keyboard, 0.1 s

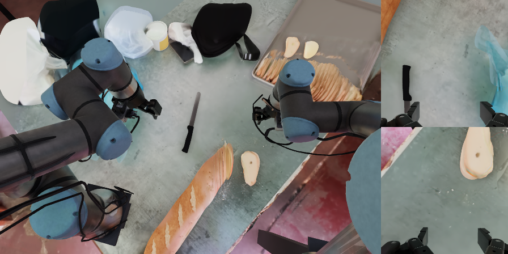R 211 776 315, 0 100 0, -100 0 10, 74. L -235 659 316, -1 100 0, -98 -1 22, 87. Camera 871, -10 92 37, 99 11 0

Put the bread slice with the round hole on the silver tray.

R> a12 f8 s19 x1
